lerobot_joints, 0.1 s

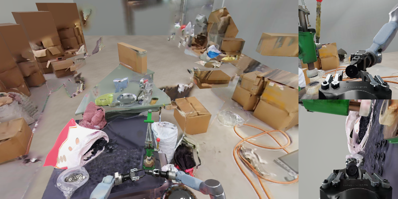R joints -1 70 -76 46 131 -28 -59, 546 112 88, 13 99 7, 16 5 -99, 32. L joints 15 -46 43 -51 -69 -43 64, 544 128 88, 26 -97 0, -95 -25 -17, 44. Camera -151 98 1282, 84 -1 -55, -2 -100 0
{"right_j1.pos": -0.5, "right_j2.pos": 70.3, "right_j3.pos": -75.9, "right_j4.pos": 46.3, "right_j5.pos": 131.2, "right_j6.pos": -28.0, "right_j7.pos": -58.7, "right_grip.pos": 31, "left_j1.pos": 15.2, "left_j2.pos": -46.2, "left_j3.pos": 43.1, "left_j4.pos": -51.1, "left_j5.pos": -68.7, "left_j6.pos": -42.7, "left_j7.pos": 64.4, "left_grip.pos": 43}

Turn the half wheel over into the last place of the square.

{"right_j1.pos": -0.5, "right_j2.pos": 70.3, "right_j3.pos": -75.9, "right_j4.pos": 46.3, "right_j5.pos": 131.2, "right_j6.pos": -28.0, "right_j7.pos": -58.7, "right_grip.pos": 20, "left_j1.pos": 16.7, "left_j2.pos": -46.7, "left_j3.pos": 39.8, "left_j4.pos": -51.4, "left_j5.pos": -66.6, "left_j6.pos": -41.5, "left_j7.pos": 64.5, "left_grip.pos": 20}
